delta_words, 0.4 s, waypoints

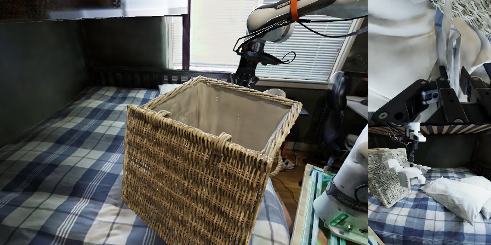R 255 326 778, -16 97 -18, -98 -18 -11, 17. Camera 736, 0 53 85, 100 -1 0

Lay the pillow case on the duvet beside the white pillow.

R left 5 down 137 near 4 tipnear 1 ccw 1 tipleft 2 close 17
